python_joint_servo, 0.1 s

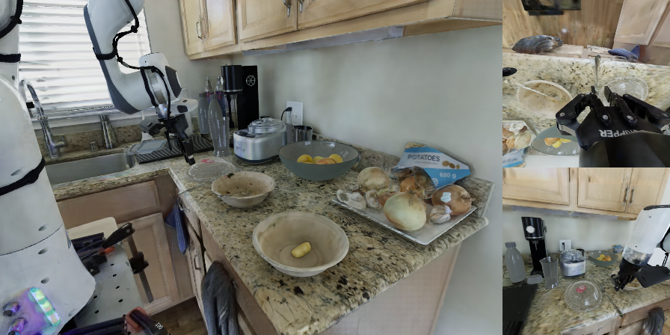R joints 11 14 30 -138 -37 155 73, 402 343 117, 21 -1 -98, 3 100 -1, 28. Camera 118 -486 410, 51 78 -37, 83 -56 -5
arm.servo_j([0.186, 0.236, 0.515, -2.400, -0.642, 2.701, 1.273])
arm.gripper.move(0.028)

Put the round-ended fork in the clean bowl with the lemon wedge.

arm.servo_j([0.185, 0.264, 0.515, -2.370, -0.641, 2.702, 1.241])
